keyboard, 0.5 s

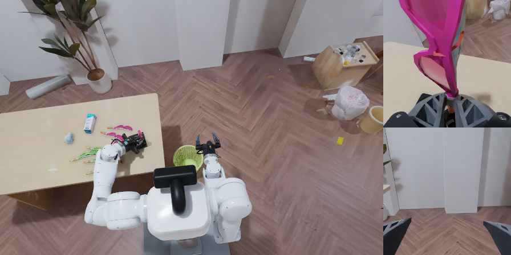R 65 1250 681, -13 13 98, 99 4 12, 85. L -340 1275 673, 55 52 66, 64 25 -73, 10. Camera 1326, -2 86 51, 100 2 0

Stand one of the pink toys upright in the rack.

L> d1 f3 k7 l3 x10
